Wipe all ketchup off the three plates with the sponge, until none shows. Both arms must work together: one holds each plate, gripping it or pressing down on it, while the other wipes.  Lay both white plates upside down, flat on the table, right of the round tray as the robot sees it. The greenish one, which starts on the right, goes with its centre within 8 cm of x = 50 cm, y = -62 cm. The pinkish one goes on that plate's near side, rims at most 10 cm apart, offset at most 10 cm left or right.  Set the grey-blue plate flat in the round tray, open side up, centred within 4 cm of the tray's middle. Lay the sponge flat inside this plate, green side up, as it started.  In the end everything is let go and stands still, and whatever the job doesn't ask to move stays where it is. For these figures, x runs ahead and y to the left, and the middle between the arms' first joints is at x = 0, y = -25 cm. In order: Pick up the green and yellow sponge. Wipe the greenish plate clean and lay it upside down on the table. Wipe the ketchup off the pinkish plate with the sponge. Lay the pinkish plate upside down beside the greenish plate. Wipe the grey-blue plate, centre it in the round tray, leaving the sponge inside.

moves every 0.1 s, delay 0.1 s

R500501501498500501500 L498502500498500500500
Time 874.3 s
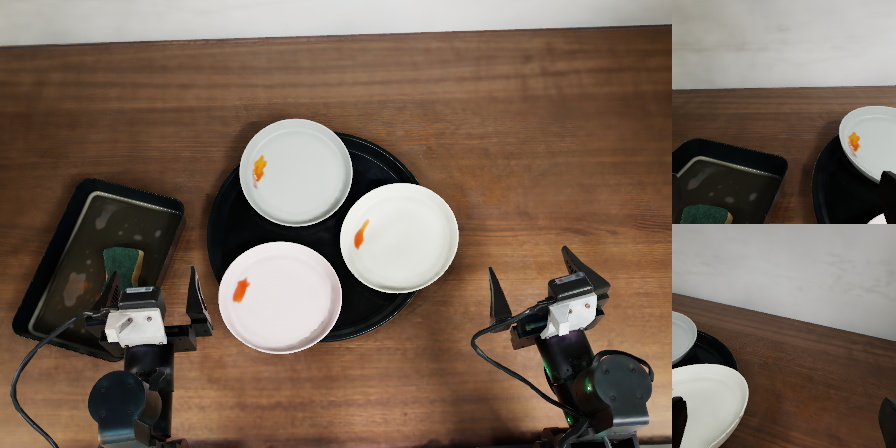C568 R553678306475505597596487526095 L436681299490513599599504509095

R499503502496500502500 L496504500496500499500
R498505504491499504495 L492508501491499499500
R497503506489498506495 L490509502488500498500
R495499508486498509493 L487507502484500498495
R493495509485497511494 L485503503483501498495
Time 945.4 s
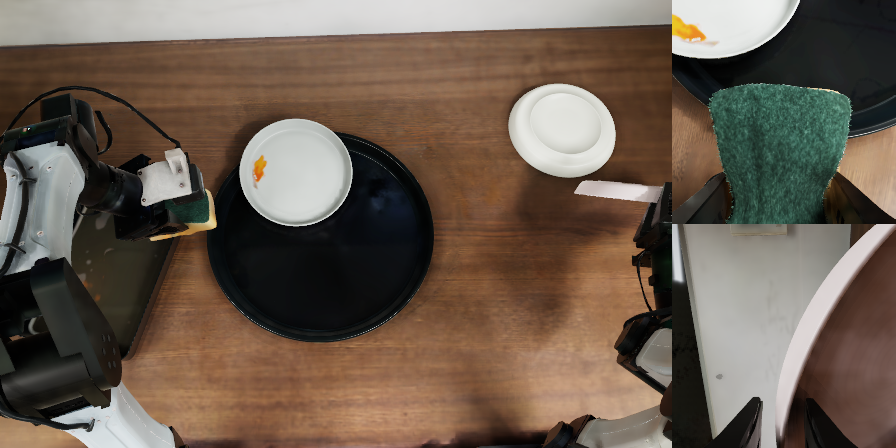C568 R608685333514508599494600493027 L436694329545588512523502403047

R500506481486501498511
R502510479484501497506
R501514479483500496508
R503514481484499495506
R505515484485499494508
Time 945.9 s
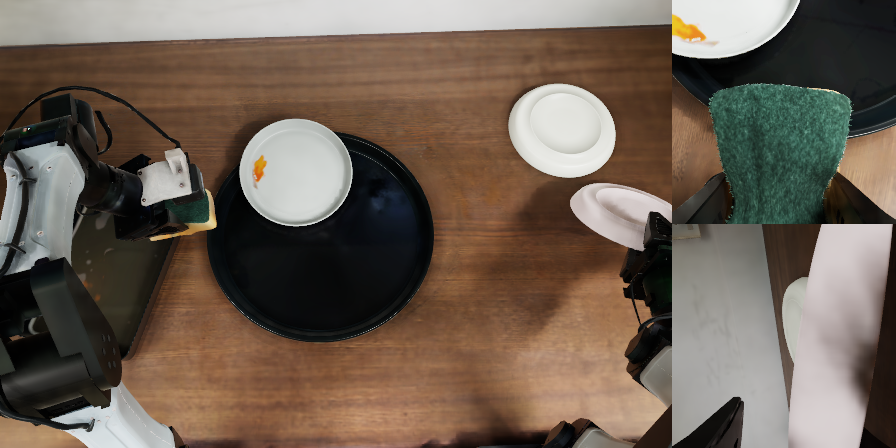C568 R605698323511539591487592462043 L436694329545588512523502403047

R508513488486499493505
R511512492487500493507
R514513493487501493505
R515513496488501493506
R515516498488502494500
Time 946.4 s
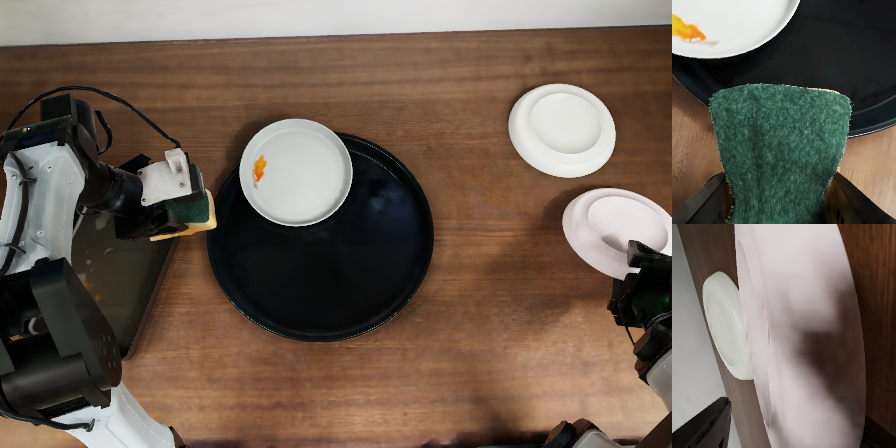C568 R603709317508560580488580441054 L436694329545588512523502403047

R513515497489502495500
R512512495491502495500
R510505491495501496500
R509500486497501496500
R507490483499501496500
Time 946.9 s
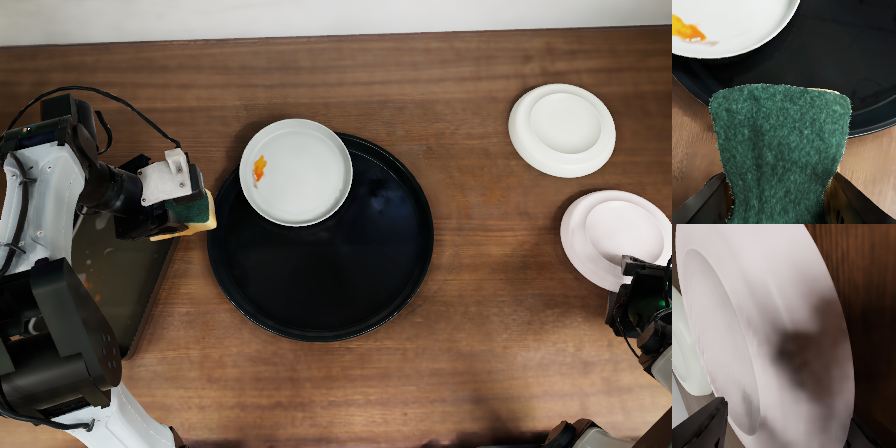C568 R604716312509570571488571431055 L436694329545588512523502403047

R505480482501501496500
R503462487502500496500
R502450491502500497500
R508446501505499495500
R514447508507500493500
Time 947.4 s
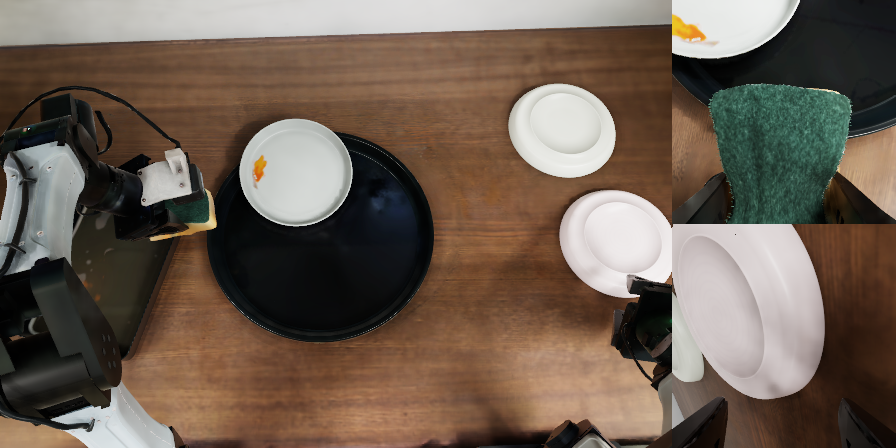C568 R603705305509572568488569429055 L436694329545588512523502403047

R511467506505500495500
R508480504504501497500
R508486504503501497500
R507487504503501498500
R507487504503501498500
R507487504503501498500
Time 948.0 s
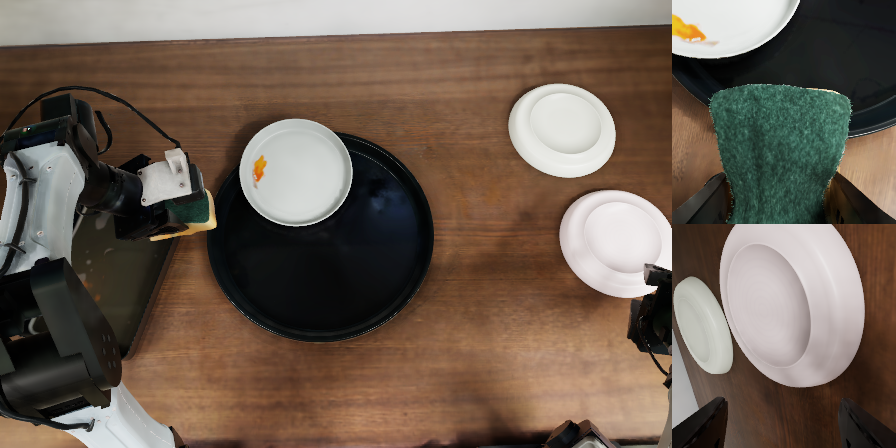C568 R604700306510571570489571430055 L436694329545588512523502403047

R506489503503501498500
R504493502
R502496501
R501498501
hold
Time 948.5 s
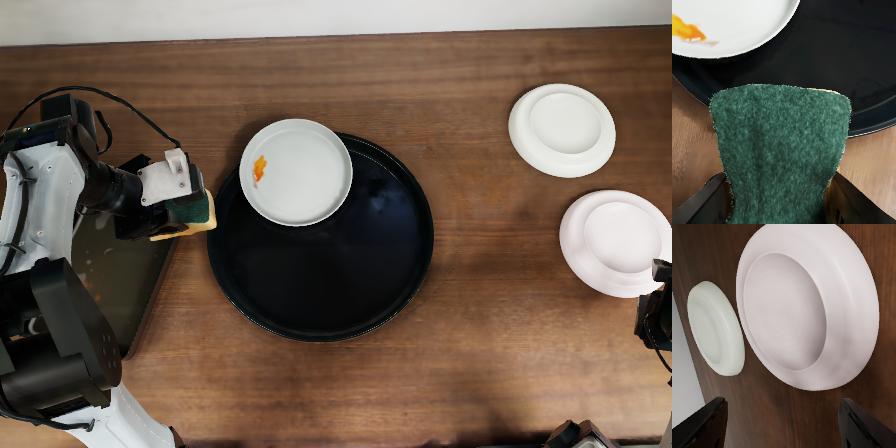C568 R605697306511569572490572432055 L436694329545588512523502403047

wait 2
R495500503499498499500
R488500505499495499500
R476500511498491498500
R465501515497487497500
R469503513497488497500
R470504512497489496495
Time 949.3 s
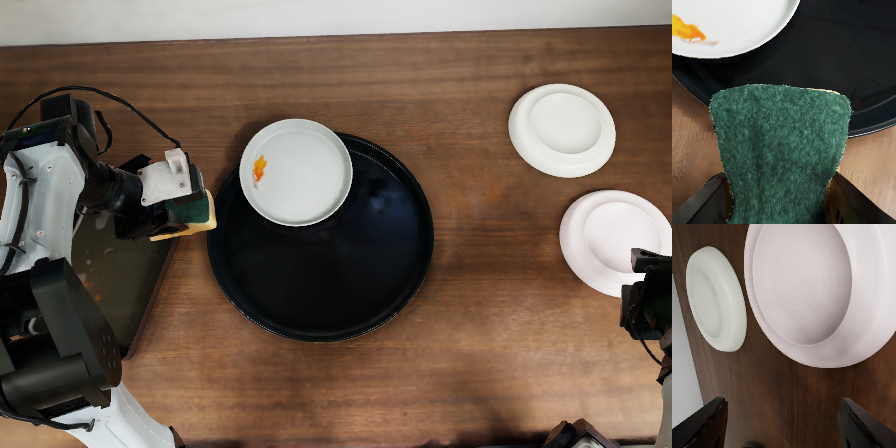C568 R595696311502569573502573431055 L436694329545588512523502403046

R467505513496488496495
R463504515496487496493
R464503516496487495493
R464504517496487495493
R465506517495487495500
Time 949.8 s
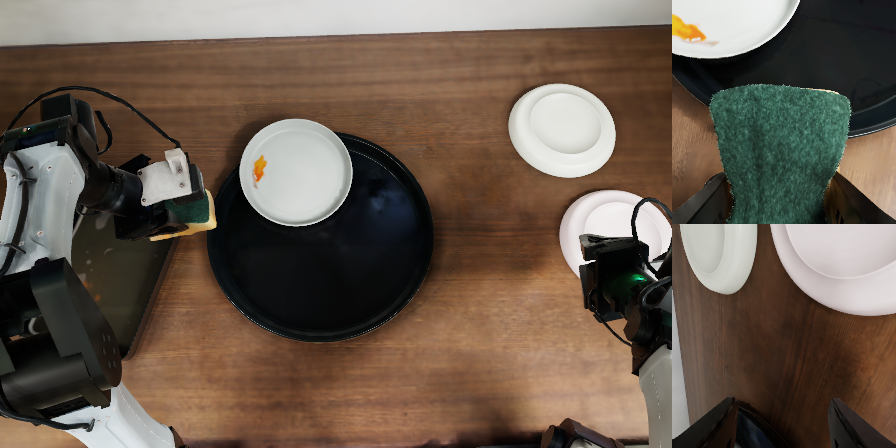C568 R579696318489570570520571432043 L436694329545588512523502403046

R465507517495487495500
R465506518496487494500
R464506518496487494500
R464506517496487494500
R464506518496486494500
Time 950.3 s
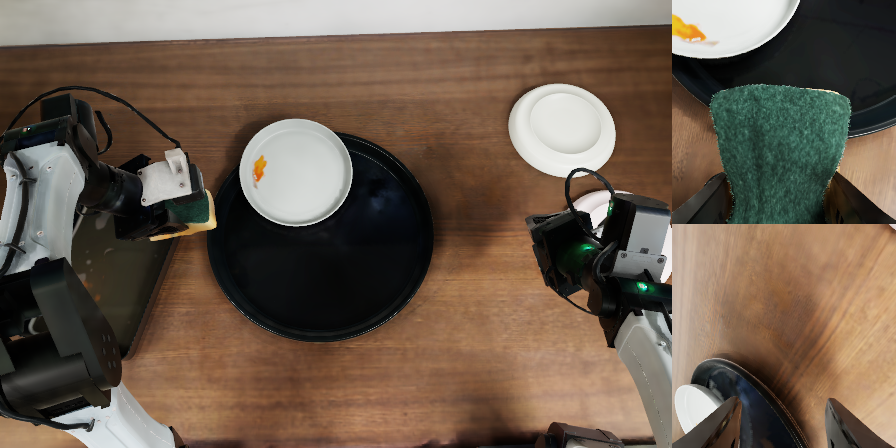C568 R561696325477574564539567436042 L436694329545588512523502403046

R464507518497486494500
R463507517497485493500
R462507516497484493500
R462507517497484493500
R462510516496484493500
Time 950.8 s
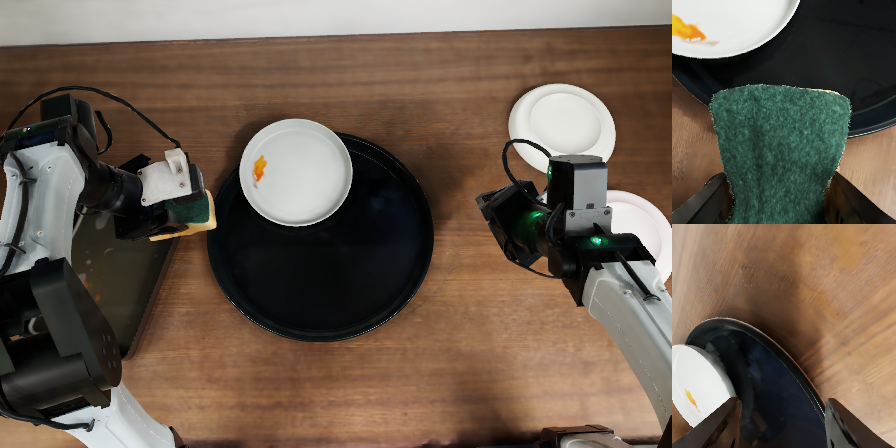C568 R545695334468576556554564445042 L436694329545588512523502403046

R461512515496483492500
R462513514497483492500
R462516514497482492500
R462519514497482492500
R462522513497482492500
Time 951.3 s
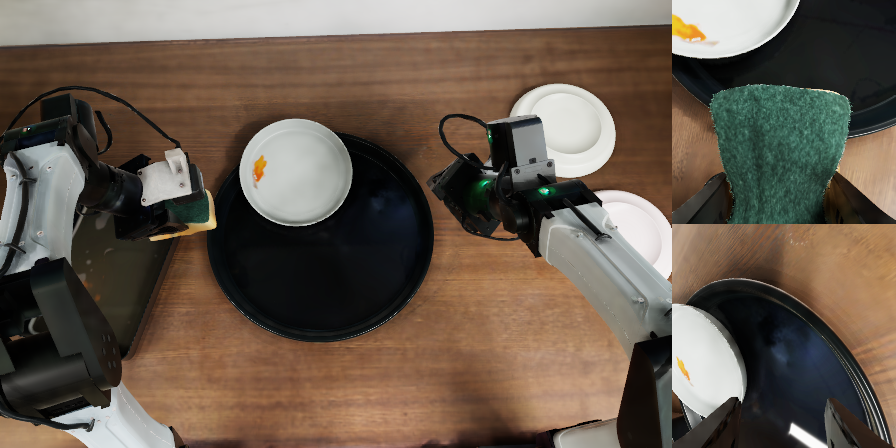C568 R528697342461580546569558457042 L436694329545588512523502403046

R462525512497482493500
R463527512497482493500
R464528510497482493500
R473523505497485495500
R475521503498486496500
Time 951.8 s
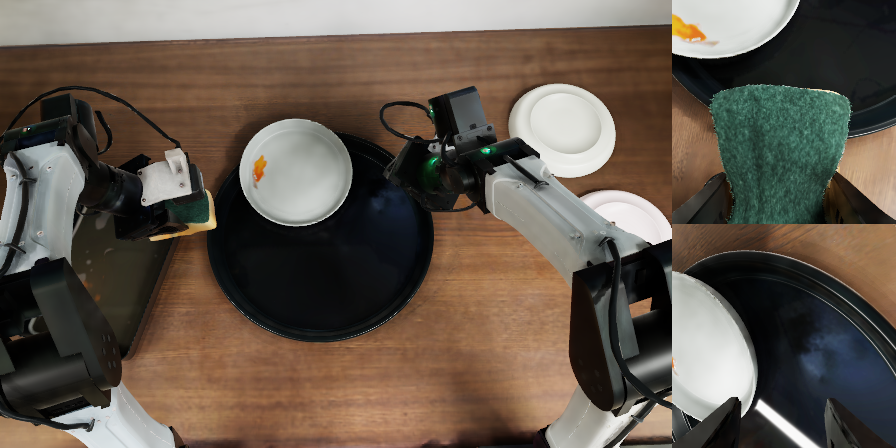C568 R514703348458584535580553470042 L436694329545588512523502403046

R477520503498488496500
R476521502497488496500
R478521499496489496500
R482520498497490497500
R484518498498492497500
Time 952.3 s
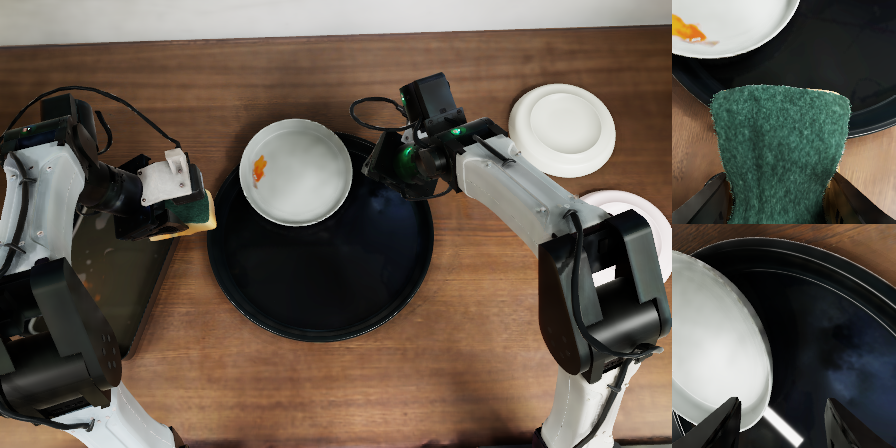C568 R507706352456585530584551479042 L436694329545588512523502403046

R486518496497493497500
R486518496497493497500
R487518496497493497500
R487518496497493497500
R489518495497494497500
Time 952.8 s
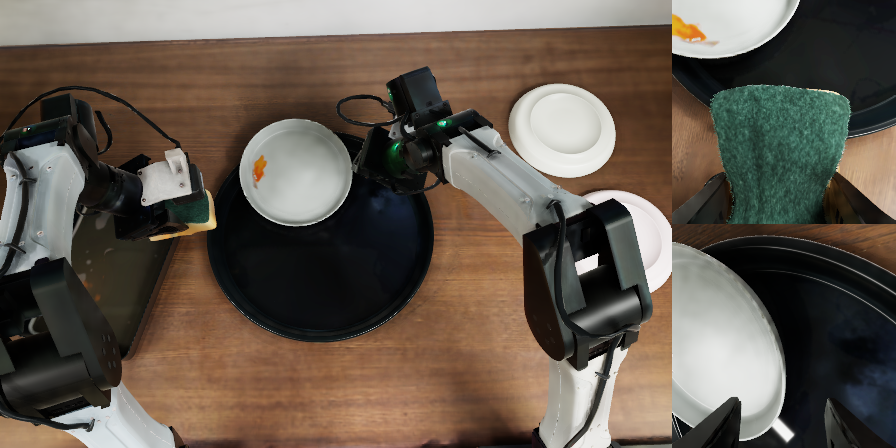C568 R504707354456585527585550484042 L436694329545588512523502403046

R491517494497495498500
R493516492497496498500
R494516492497496498500
R494516492497497498500
R494515492497497498500
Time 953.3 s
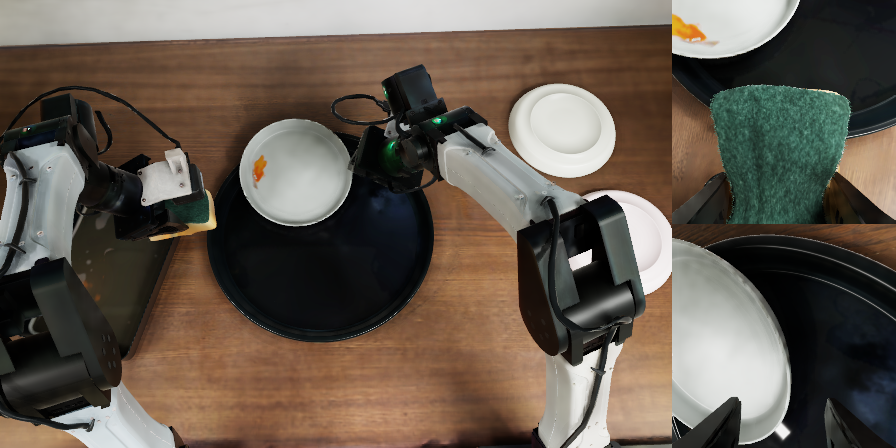C568 R503708354455586526586549485042 L436694329545588512523502403046

R495513493497498498500
R498508495
R500504498
hold
hold
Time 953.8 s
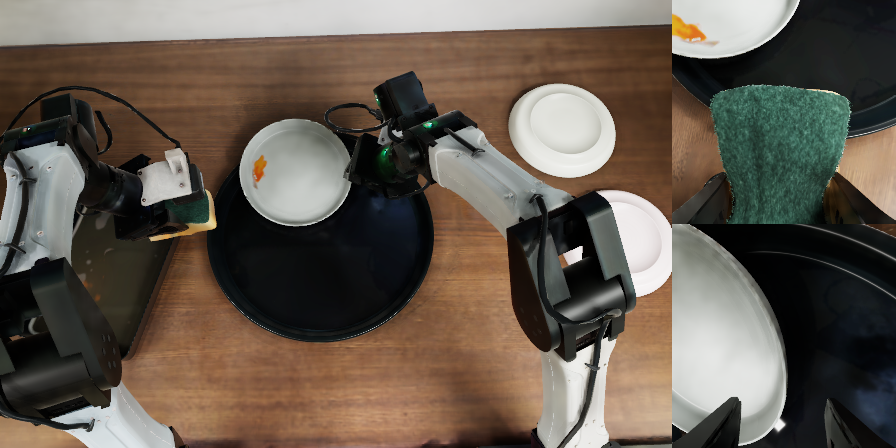C568 R501711352456587523587548486042 L436694329545588512523502403046

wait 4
R497505500500500500500
R493509501501500501500
R490513503501500501495
R491515501500500500495
R493515500
R495511502500502501500
R495508504
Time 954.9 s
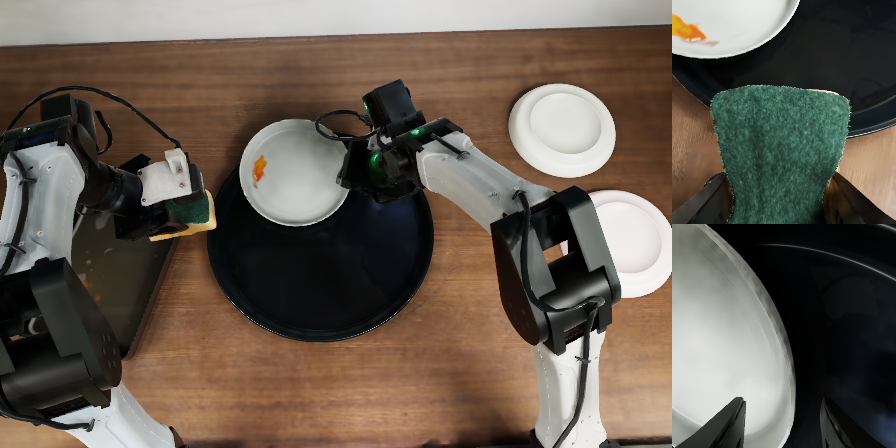C568 R497716353455586523587549489038 L436694329545588512523502403046

R497506502
R498509500
R498509501
R498509502
R499506502
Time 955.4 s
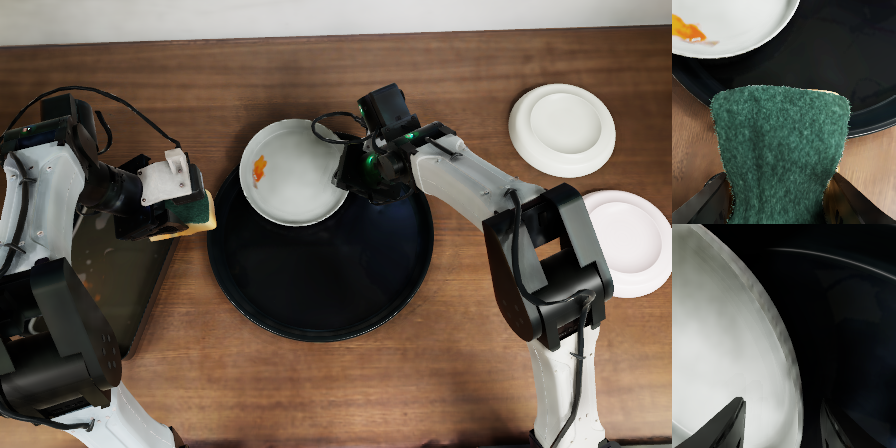C568 R496719353454586523586549489038 L436694329545588512523502403046

R499503502
R499501502
R500501502
R500501502
R501501502
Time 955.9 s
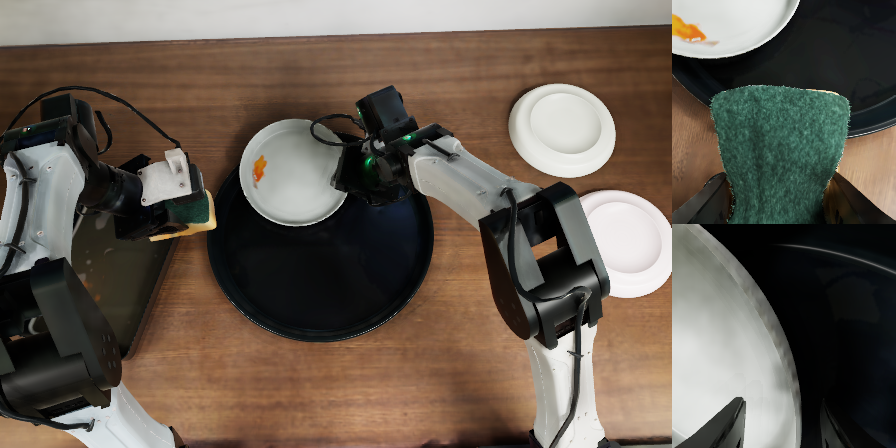C568 R495720353454586524586549488038 L436694329545588512523502403046

hold
hold
hold
hold
R503502499500500500495
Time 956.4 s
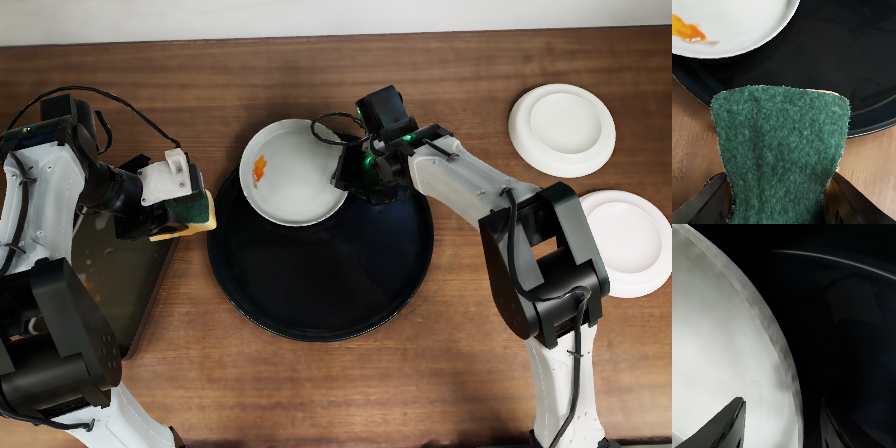C568 R495719354454585524586550487038 L436694329545588512523502403046

R505503499500499500495
R506504498500499499493
R507505497499499499493
R506504498500499499493
R505503499500499499493
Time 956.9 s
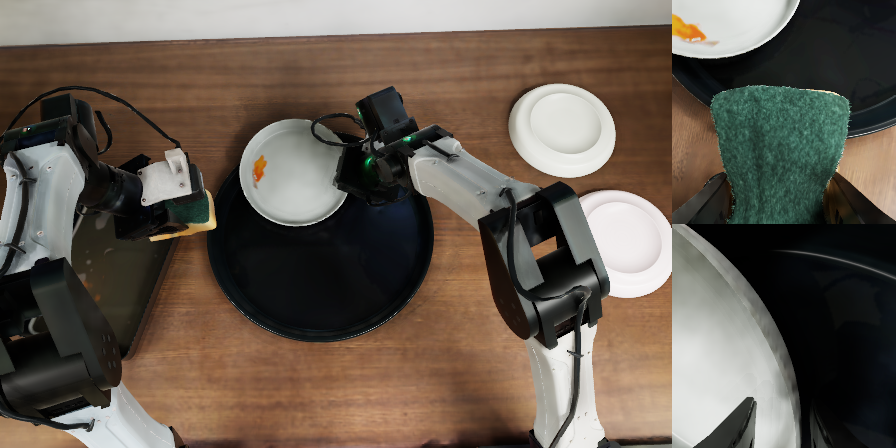C568 R495720354454585525586550487025 L436694329545588512523502403046

R505502498500499499493
R505502499500499499493
R505502499500499499493
R504501499500499500493
R503501499500500500494
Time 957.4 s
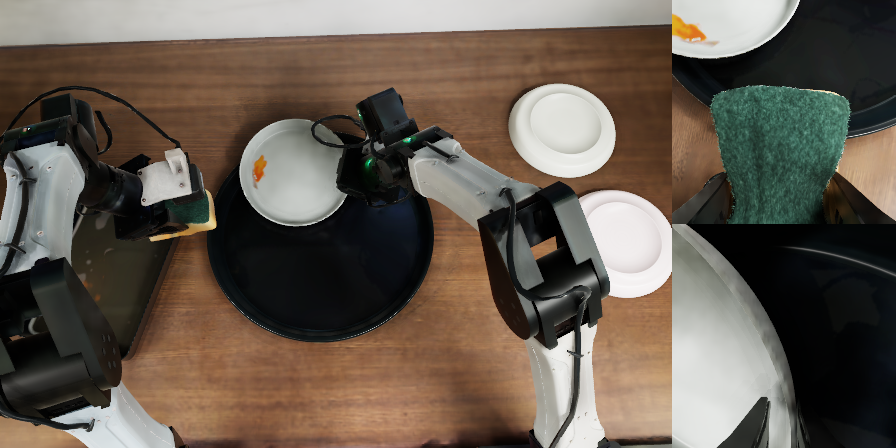C568 R495721353454586524586549488012 L436694329545588512523502403046

R503499500500500500495
R502497502501500500495 L500500500500500500506
R502497502501500500495
R502498501501500500495
R502498501501500499495
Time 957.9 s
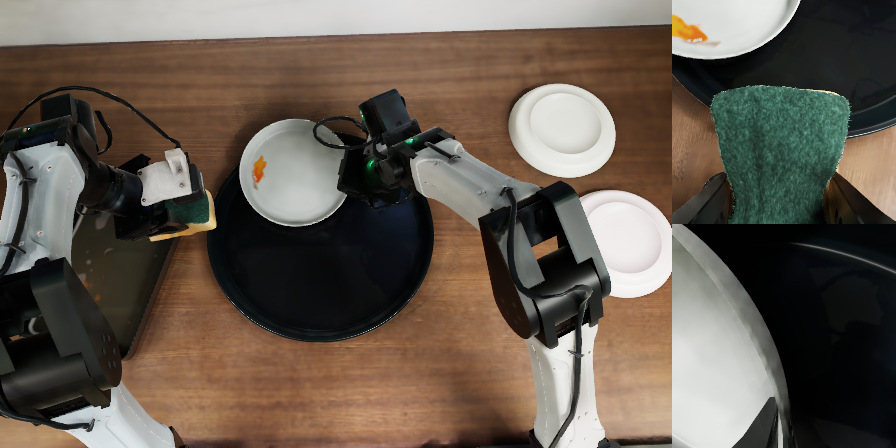C568 R496721353453585523585550488006 L436694329545588512523502403045

R502499500501501499495
R501499500501501499506
hold
R502496499
R502492498
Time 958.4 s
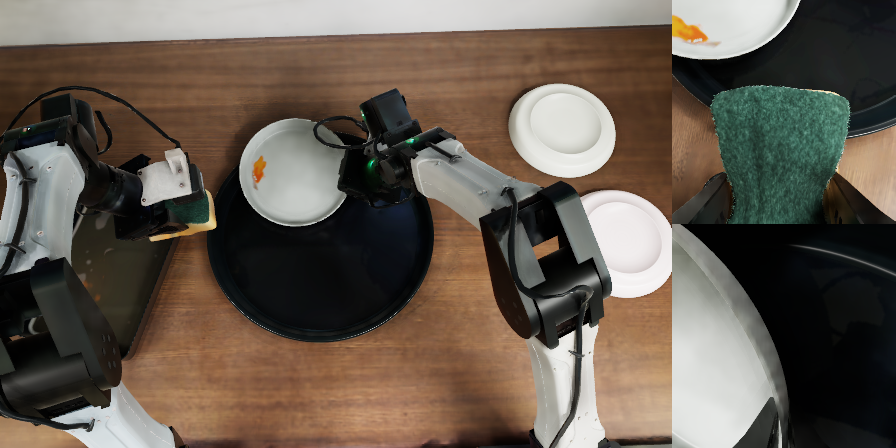C568 R496721353453585524585551488006 L436694329545588512523502403045

R504485494500500498500 L502500501
R504477491 L504500501500501500500
R506475482497500499500 L518501501500504500500
R506475476496500500500 L531502501499506501500
R505481472495500500500 L543503501499509501500
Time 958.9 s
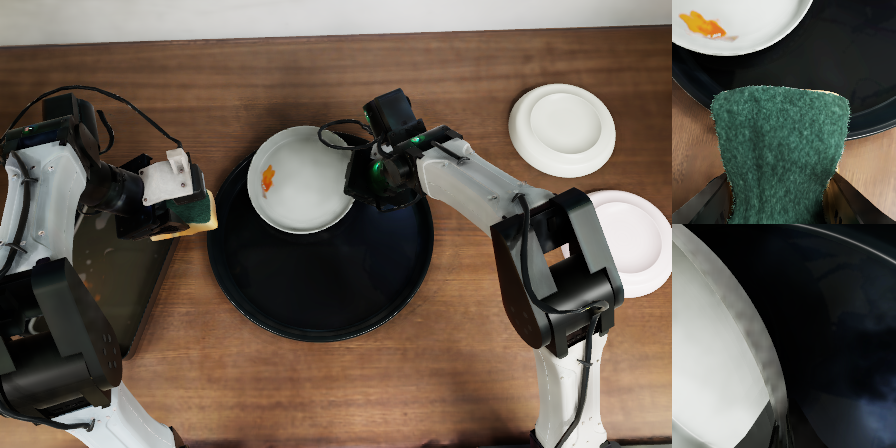C568 R501718347460590520589543485005 L439694330545588511520502402045

R503484472495500501500 L546504500498509501500
R503487473495501502500 L545505499498508501500
R498488481496501503500 L531505498498505501500
R497491482497500503500 L530509498498505501500
R497495480496500503500 L533513499498505501500
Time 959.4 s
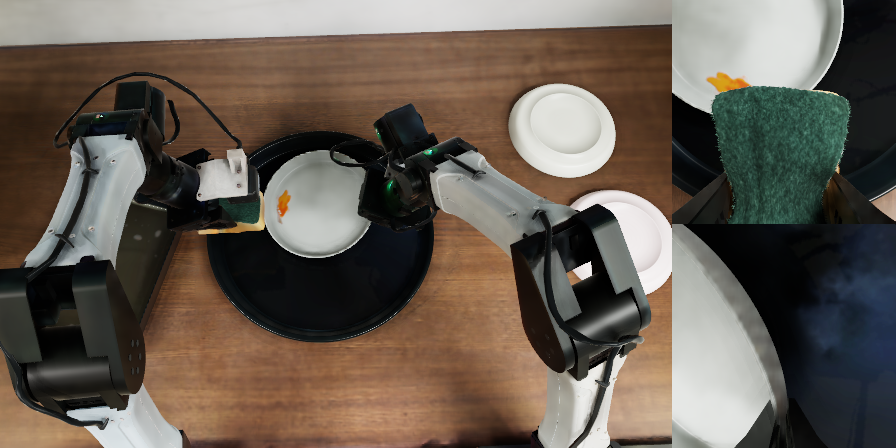C568 R506717338464592514591538481005 L455694331546589507508503400045

R498498476495500503500 L541516498497507501500
R496498481496500503500 L532516495495505501500
R494500485497500503500 L526517496496504501500
R493501488498500503500 L523516499498504502500
R493502489498500503500 L524516498497504502500
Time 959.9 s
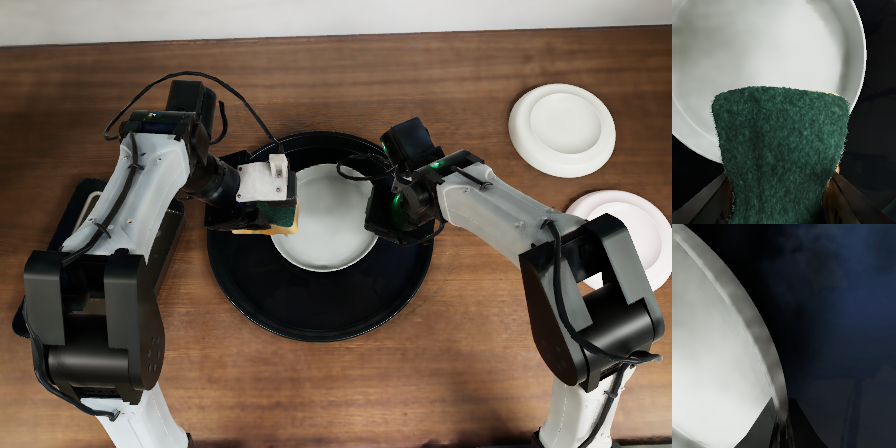C568 R508719332465593512591537479005 L468698332546589502500503400045

R493502489498499503500 L522515497497504501500
R493502489498499503500 L517512499498503501500
R493502489498499502500 L513509500
R493502490497499502500 L512508500
R493503491498499502500 L511507501499502501500
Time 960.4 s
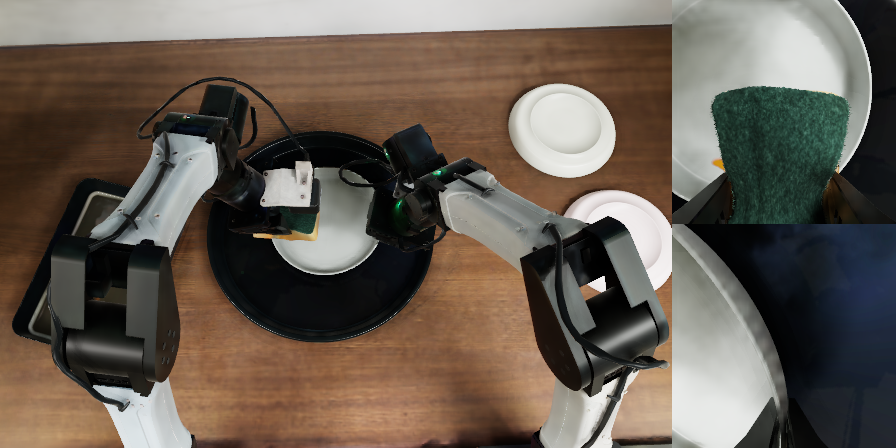C568 R509719331464592512590538479005 L474702331545589499495501400045

R493503491498499502500 L511508500
R493504491497499502500 L511508500
R493504491497499501500 L511506502500502501500
R493504491497499501500 L509503502
R493504491497499501500 L506503502
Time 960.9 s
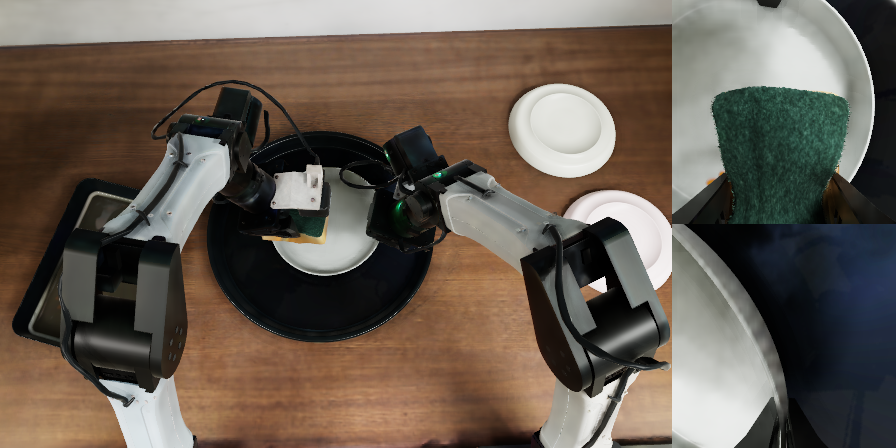C568 R509720331463592513590539479005 L477704331545589496493499400045

R493504491497499501500 L504501504
R493504491497499501500 L504501504
R494504492497499501500 L504501504
R496503495 L504501504
R498502497 L503500504
